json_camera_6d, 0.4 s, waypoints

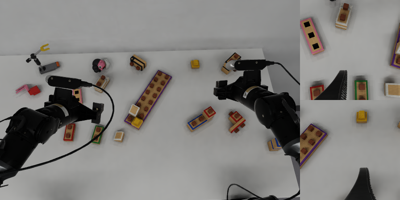R 235 -47 723, -13 -29 95, 99 -6 12, 60. L -186 13 692, 20 -17 96, 97 17 -18, 94. Camera 853, 1 -43 -90
{"right": {"position": [0.235, -0.047, 0.723], "rotation": [-0.022, -0.956, -0.293, 0.991, -0.059, 0.117], "gripper": 0.060}, "left": {"position": [-0.186, 0.013, 0.692], "rotation": [0.132, -0.971, -0.199, 0.970, 0.167, -0.176], "gripper": 0.094}}

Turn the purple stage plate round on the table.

{"right": {"position": [0.211, -0.110, 0.797], "rotation": [-0.037, -0.983, -0.180, 0.996, -0.051, 0.073], "gripper": 0.044}, "left": {"position": [-0.114, -0.022, 0.750], "rotation": [0.297, -0.954, -0.046, 0.934, 0.301, -0.192], "gripper": 0.094}}
